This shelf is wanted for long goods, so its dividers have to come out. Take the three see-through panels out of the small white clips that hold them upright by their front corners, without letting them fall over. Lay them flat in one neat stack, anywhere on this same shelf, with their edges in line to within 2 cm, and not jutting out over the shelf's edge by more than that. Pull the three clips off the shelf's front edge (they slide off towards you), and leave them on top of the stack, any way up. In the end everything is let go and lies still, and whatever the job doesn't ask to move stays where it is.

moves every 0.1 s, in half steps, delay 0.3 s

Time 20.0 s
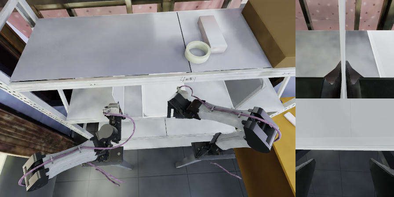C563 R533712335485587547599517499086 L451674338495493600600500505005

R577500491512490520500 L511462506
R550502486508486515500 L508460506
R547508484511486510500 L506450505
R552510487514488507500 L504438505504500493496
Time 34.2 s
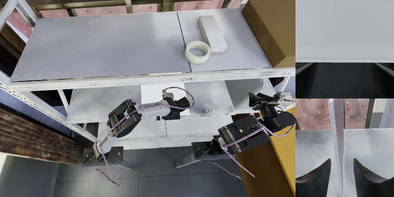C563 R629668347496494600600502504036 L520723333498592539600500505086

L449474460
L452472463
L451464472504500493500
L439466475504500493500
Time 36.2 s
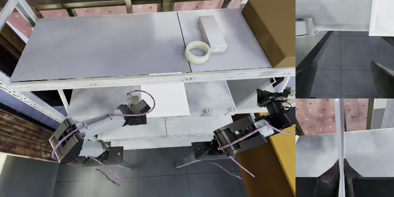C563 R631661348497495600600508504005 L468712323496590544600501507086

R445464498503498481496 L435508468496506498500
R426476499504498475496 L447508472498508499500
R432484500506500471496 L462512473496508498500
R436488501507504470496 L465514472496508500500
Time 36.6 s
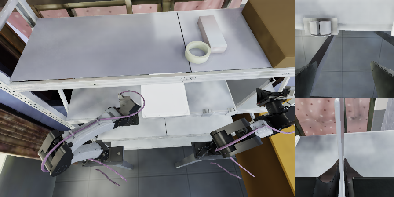C563 R627658348496495600600508505005 L458710322497589546600500507086

R436492501505506469496 L467514472495508497500
R437490499506508467496 L471514473495506497500
R438486497509508462496 L473514474496506498500
R439486495510510460496 L475516474496506498500
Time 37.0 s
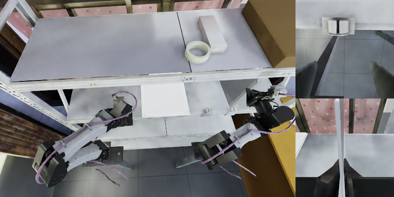C563 R614660348492496600600501508005 L452709322497588547600500507086

R451488495511510463496 L479516475496506498500
R454484494511512458496 L481516476495506497500
R453488491512514456496 L480518474495506497500
R455488490512514452496 L480518474495506497500
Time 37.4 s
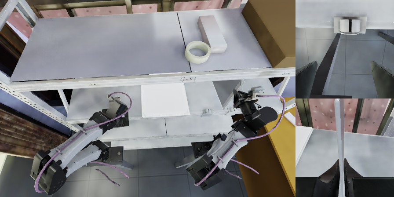C563 R598662347488496599598486511005 L447709321496588548600500507086

R470482489515516449496 L484518474497506496500
R489480490516522452496 L488518476497506496500
R498480490516524452496 L490518477495506497500
R504478493515524454496 L491518477495506497500
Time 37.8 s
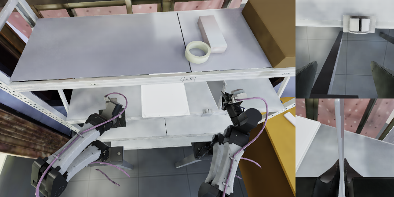C563 R585665347483498598595472516005 L443708320495587549600501508086

R505476494517524455496 L493518478495506497500
R503476495516524456496 L495518479496506495500
R498474495518524457496 L495520479496506495500
R490470497517524459496 L498520478496506495500
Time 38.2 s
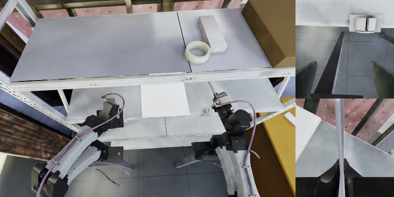C563 R577668346481500598586452517005 L440708319495587549600501508086

R488476498514524460496 L500520479496506495500
R478488495511524458496 L502520479496506495500
R469492490508524459496 L502520479496506495500
R487490491505522469496 L504522480493506496500
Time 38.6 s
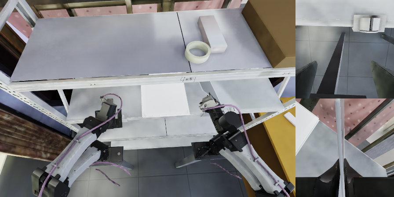C563 R567668346479498598572432514005 L438708319495586551600501508086

R485494490505522469496 L505520482494504495500
R473490488508520472496 L505520482494504495500
R466492487503514472496 L505520482494504495500
R459504483502512467496 L505516487496504495500
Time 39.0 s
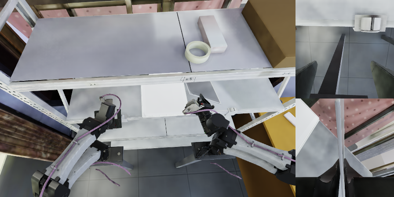C563 R558669345482498598561421510005 L438707319495586551600501507086

R454496480505512473496 L505508491
R456494481504510475496 L502504496
R452500479501508473496
R443492479504508480496
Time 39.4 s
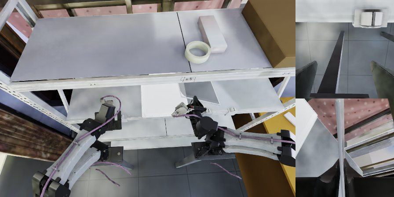C563 R548672342485499599549413506005 L438710317498587549600500505086

R438486481503506486496
R434494484502506483496 L498500499
R434502484503506486496
R428508482503504486496
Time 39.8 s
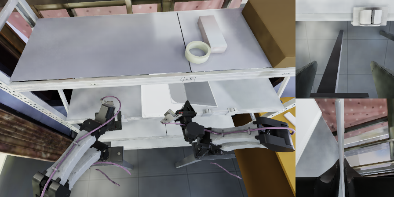C563 R539678338486502599531405507005 L438710316498587549600499505086

R427516484504504484496
R426520486503504486496
R426526486502506483496
R447510490502506492496
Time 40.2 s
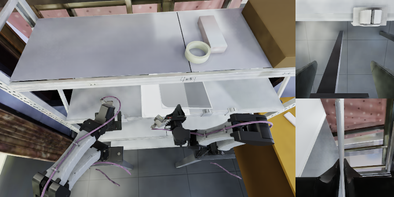C563 R530683335486503599521402506005 L438710316499587549600499505086

R448514491503506495496
R445524494502506496496
R433538490502504492496 L497500501
R449522494
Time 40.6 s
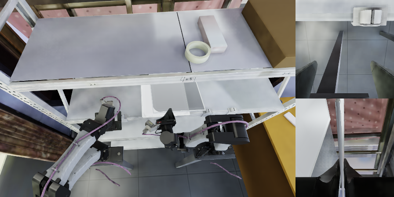C563 R519691333486504599509401506005 L438710316499587549600499505086

R452524493501504498496
R453526496501506498496
R450530496503506499496
R459524497502506501496
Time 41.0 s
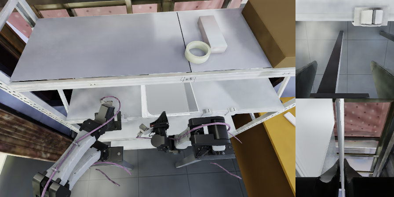C563 R511699332486506599500400506005 L438710316498587549600499505086

R472518497503506504496
R483512498503506506496
R488510498503506508496
R491506500503506504496
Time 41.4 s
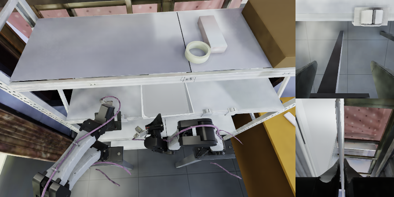C563 R506706332486507599495400506005 L438710316498587549600499505086

R489500499503506506496
R489500499503506506496
R489502499504506505496
R491506500503504504496
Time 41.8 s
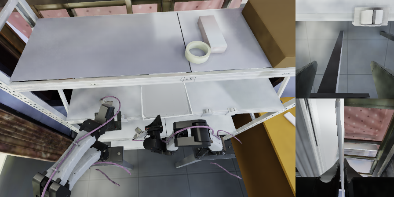C563 R506710332486507599497400507005 L438710316498587549600499505086

R491504500
R491498500
R493496501
R493496501
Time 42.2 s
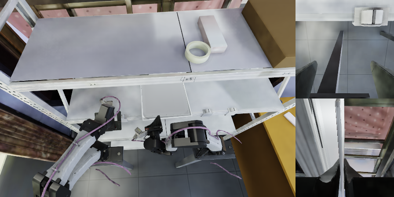C563 R505712331486506599500400506005 L438710316498587549600499505086

R493496501
R493496501
R493494501
R496494500
R497494501
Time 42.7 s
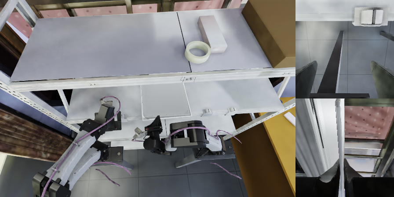C563 R505712331487506599500400506005 L438710316498587549600499505086

R500496500
hold
hold
hold
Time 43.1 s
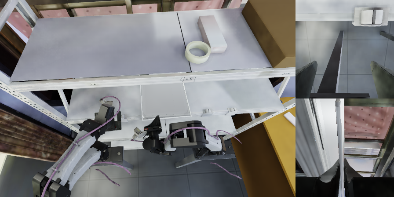C563 R504712331487506599499400506005 L438710316498587549600499505086

R506498501
R513498500
R515498501
R518498500
R518498500501502498540
R518500500501502498540
R513500500500500500540
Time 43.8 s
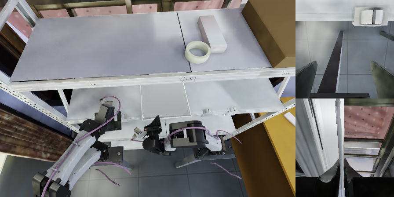C563 R504712331488505599500400505005 L438710316498587549600499505086

R511502501499498502540
R508504502499496502537
R508506502497496501518
R506508501
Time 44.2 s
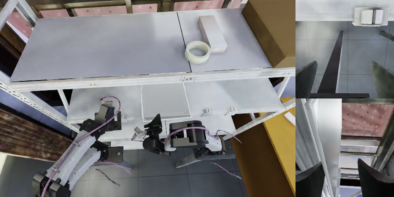C563 R505711331490504599498400504069 L438710316498587549600499505086

R502506501
R496500500497496510500
R493498501498496508500
R497502494495496509500
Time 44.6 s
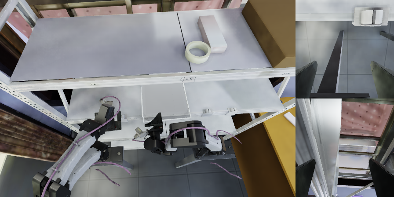C563 R507712331490504599495400504086 L438710316498587549600499505086

R502506488492496507500
R507506483488496514500
R504504480487496529500
R503502477487498538500
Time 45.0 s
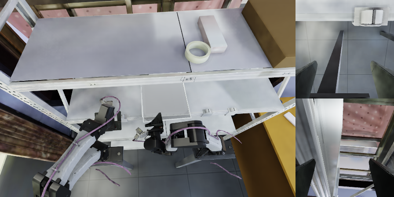C563 R508713331489507599490401506086 L438710316498587549600499505086

R508502477485500537500
R509498478484502539500
R507494479483504545500
R507490479481508549500
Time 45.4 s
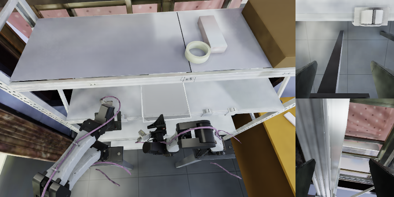C563 R512715328487514598490401513086 L438710316498587549600499505086

R509488478480512551500
R511482479478516554500
R513480480478520559500
R518478482478526559500
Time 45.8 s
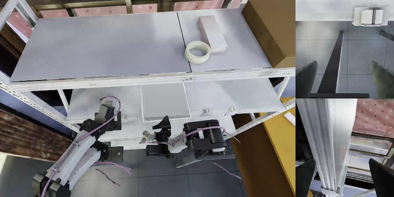C563 R519714325489522597497402522086 L438710316498587549600499505086

R524476485478530559500
R530476491478534559500
R536474496479538557500
R539474503481538553500 L530502502498500499500
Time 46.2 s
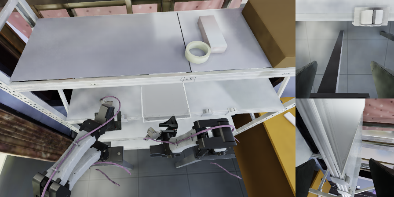C563 R527711323497531595515406531086 L438710316498587549600499505086

R539478507482538547500 L561506505494502499500
R535482507485530537500 L566504508494498499500
R542488511485526528500 L570496517499492497500
R553490514486524522500 L582482529505488494500
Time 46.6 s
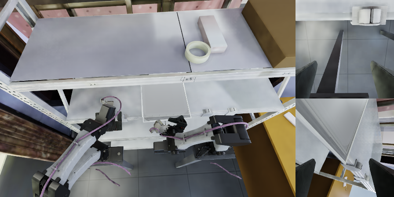C563 R534707323505540592540415535086 L441711316499588547600499503086

R559488517486524518500 L588480530505488494500
R560488518485522515500 L590484527506488497500
R560490520485520515500 L592488523506488497500
R563492522484518514500 L597486526507488495500
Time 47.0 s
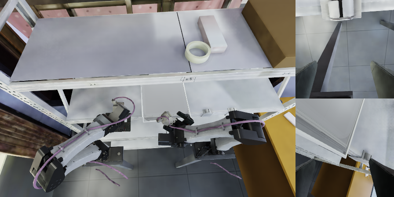C563 R542703325511550586562429533086 L453715315500592539600501499086

R543496513488510505500 L569484523509488496500
R541498512488506505500 L572486522510490494500
R548500516487508507500 L582488520509492496500
R559496522487512511500 L599492522508492497500
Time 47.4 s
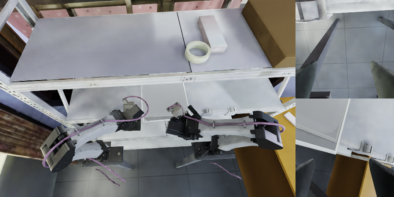C563 R551702328515557581574439529086 L465716315498593537600502500086

R540496514488504505500 L577490520509492496500
R541504512488502505500 L576492519509492496500
R545508513486504509500 L584492517509492496500
R555504515486506513500 L600496516508494497500
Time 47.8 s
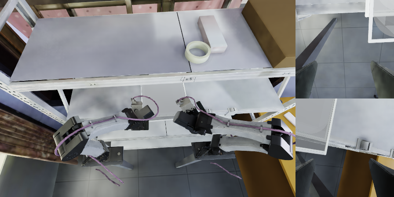C563 R558701331516562577582449525086 L476717316497593536600502501086

R536504510487500507500 L574494514508494497500
R533508506489498508500 L572496513508494497500
R537514506489500512500 L581498513507494499500
R546512506489502517500 L595500513507494499500
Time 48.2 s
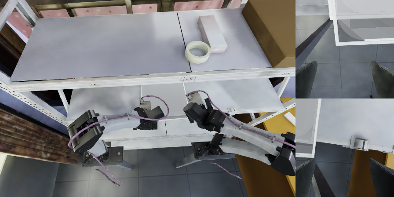C563 R567700334514567573590460519086 L489718317498593537600501503086

R543514504492500520500 L595504512507494499500
R538518502491498522500 L597502513508494497500
R527520501492494519500 L586502513508496497500
R524522501494494524500 L578502516508496497500
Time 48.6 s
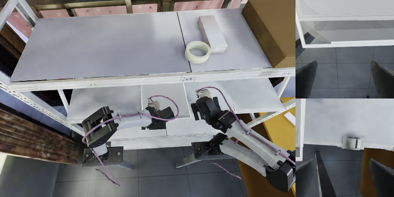C563 R575701336513570570595472511086 L501720318497593537600501504086

R530528500497496528500 L572500518507496499500
R533532502499496531500 L563500522507498499500
R525534504500492534500 L549500523507498499500
R501542512500484525500 L528498533507498499500
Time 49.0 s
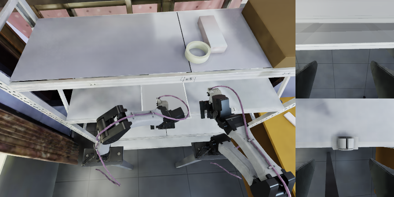C563 R584703337510571570599486501086 L513721319498593537600501505086

R482548518499478515500 L519496542507498499500
R475540509495478506500 L512496533506500501500
R484536505494486503500 L507496542505500503500
R491530509497490501500 L507496542505502503500
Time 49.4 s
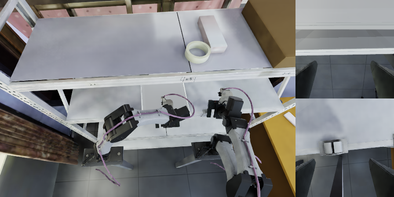C563 R589708340502569572600499498086 L518722322498593537600500506086

R495532506496492500500 L507496542505502503500
R494530499494494499500 L508498540505502503500
R495522502496494500500 L508498536505502503500
R495516502496494498500 L509500534
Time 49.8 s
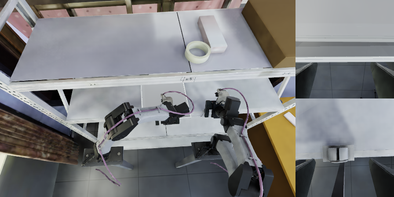C563 R588713341499570572600501501086 L518722326498593537600500506086

R495516502496494498500 L507498533
R496518500496494498500 L508498531
R496518498496496498500 L508498527
R496520498494496499500 L509500521
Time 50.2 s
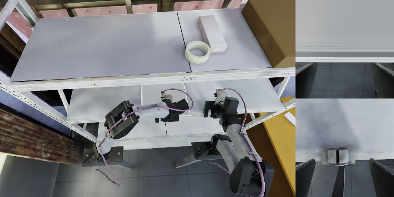C563 R588715342498570572600501502086 L518722330497593537600500506086

R496516498496496500500 L509500518
R497512496496496498500 L510500516
R497510496 L510500516
R498508499 L510500516
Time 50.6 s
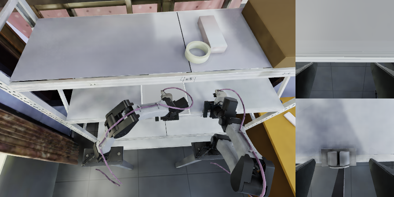C563 R588717343498570571600501502086 L518722331497593537600501505086

R498506499 L506498514
R497506496 L502498510
R497506496 L501498507
R499504497 L500498504
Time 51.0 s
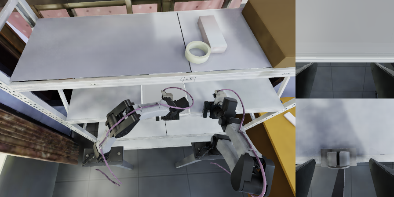C563 R588717342498570572600501502086 L519722332498593538600500505086

hold
hold
hold
hold
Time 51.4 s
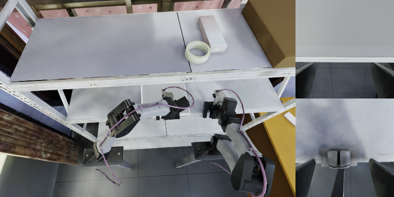C563 R587718342497571571600500504086 L519722333497592539600501505086

R500500500499500502460 L499494484
R500500500499500502460 L502488467
R499500502499500502460 L474478464503500499500
R499498502500500500460 L448468466508498497500
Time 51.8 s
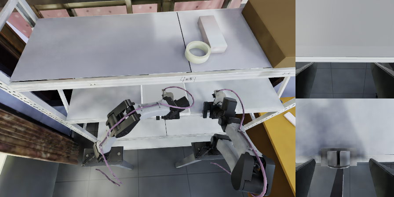C563 R587718342497571571600500504077 L519722333497592539600501505086

R499498502500500500460 L446466469506500497500
R500498500500500500460 L443458479510500494500
L432464483510500494500
L416468479510500498500
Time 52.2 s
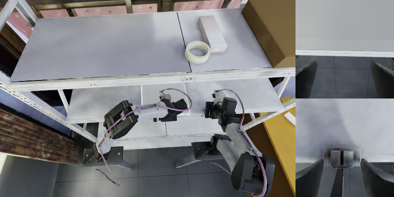C563 R587718342497571571600500504060 L513721330494591540600504505086

R499498497497500501490 L415468485511502497500
R501498494496500500490 L412472492513502498500
R501498489493500501490 L404474493512502499500
R501498494 L430482491509504500500
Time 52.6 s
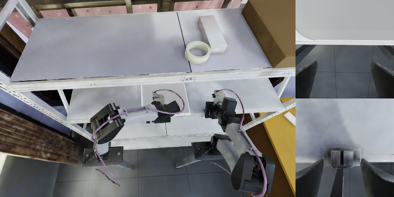C563 R587718342497571571600500504060 L501715328496589546600502506086

R499498488496500500490 L429484492509504500500
R500498482 L422488493510504498500
R502498479496502500490 L405488491512504499500
R503500481 L429488492509504500500
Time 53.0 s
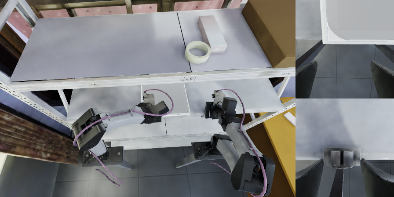C563 R587718341497573569600500505060 L490711328497586552600501505086

R504498484 L430492491508504502500
R505498478498502499490 L421498492510504503500
R505500473 L405498491511504501500
R506498485 L431498493509504500500
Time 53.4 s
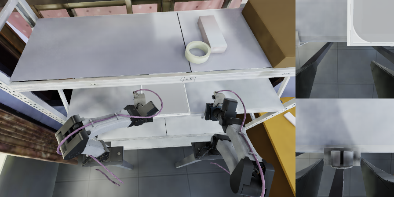C563 R587718337496575566600500505060 L478708329497582557600500505086

R504498484 L434502492510506503500
R503502472 L425510492510506503500
R504504471 L419510491509504505500
R484482478497498501490 L427512493509504505500
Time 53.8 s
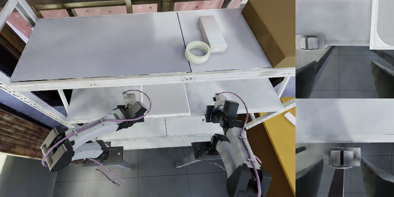C563 R587717333497576565600500504060 L467706329498578562600498506086

R462460482493496501490 L434518492509506505500
R462444496497498501490 L444524491506506505500
R469418516507508499490 L466528491503508504500
R468414513506514501490 L483536493499510502500
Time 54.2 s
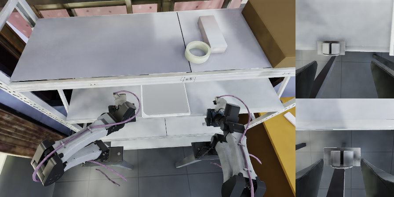C563 R585718327495580560600502506060 L455705331495574567600499508086

R461414509503514504490 L488542493496510500500
R458416512503518504490 L493542492494510499500
R455418513502518505490 L500542491494510499500
R451420515503520506490 L506544489492508498500
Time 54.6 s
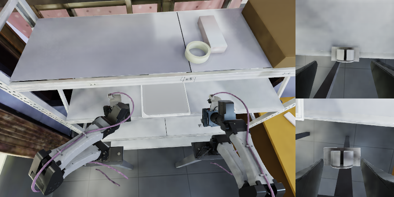C563 R576709324489582556599504514060 L449707332493570571600500509086

R470438518508522506490 L505540487492508498500
R464442522512520504490 L503538486492506498500
R453442521511518501490 L503538486493506496500
R440432525512516502490 L502538488493506496500
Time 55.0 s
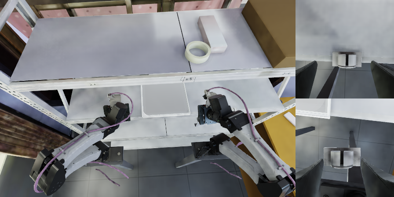C563 R566697324487585552599506514060 L448710334493570571600501508086

R459446526514520503490 L501534485493506496500
R456454533519522503490 L504532484493508496500
R446458537521520502490 L504530484493508496500
R429454544524520501490 L504532484493508496500
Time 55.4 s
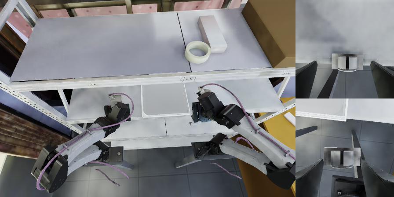C563 R557691324488585551599505514060 L447713335493570571600502508086

R449458541525520504490 L505530482493506496500
R447464549529520504490 L505530482493506496500
R443466558536518505490 L504530484493506496500
R427470566538516502490 L504530484493506496500
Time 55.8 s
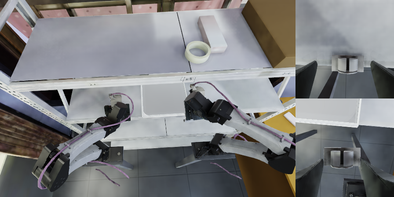C563 R547689327493584554599501512060 L448714336493570571600501508086

R452472552531516501490 L503528481493506496500
R455472555533516502490 L503526481493506496500
R448468565538514504490 L505526482493506496500
R435470572541512503490 L505526482494506495500
